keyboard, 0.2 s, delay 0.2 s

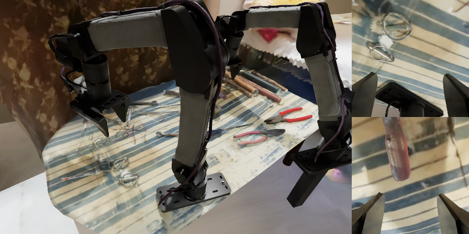R 223 425 806, -5 96 29, 96 -3 29, 51. L -177 382 439, -13 99 7, 50 0 87, 65. Camera 523, 0 63 78, 100 0 0

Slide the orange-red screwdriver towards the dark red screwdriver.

R> f4 x1
